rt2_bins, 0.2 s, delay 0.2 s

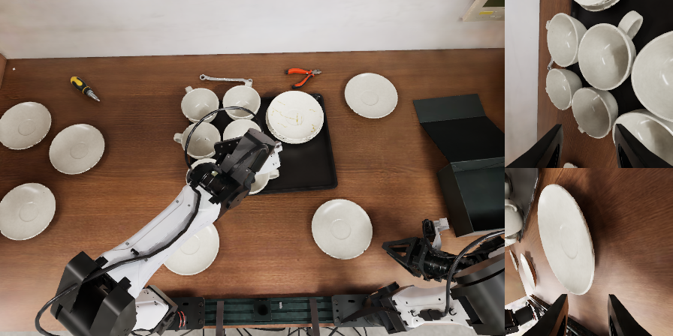R 135 -298 61, 37 68 -63, -33 -54 -78, 29. L 351 70 183, 68 5 -73, -71 -21 -67, 41. Camera 31 24 920, 35 1 -94, -2 -100 -1

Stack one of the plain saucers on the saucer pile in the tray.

0 131 128 127 125 126 127 179 109 173 141 117 127 153 158
